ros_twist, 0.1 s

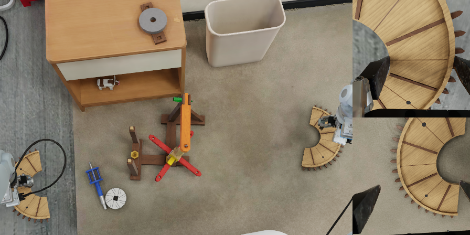R 411 -566 100, -5 -14 -99, 45 88 -14, 98. L 416 557 71, -2 14 -99, -10 99 14, 74. Camera 97 64 1443, 33 -6 -94, -18 -98 0

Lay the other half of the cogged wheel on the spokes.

right_twist: {linear: {x: 0.000, y: 0.000, z: 0.000}, angular: {x: 0.00, y: 0.00, z: 0.00}}
right_gripper: {position: 0.099}
left_twist: {linear: {x: 0.000, y: 0.000, z: 0.000}, angular: {x: 0.02, y: 0.01, z: -0.03}}
left_gripper: {position: 0.032}
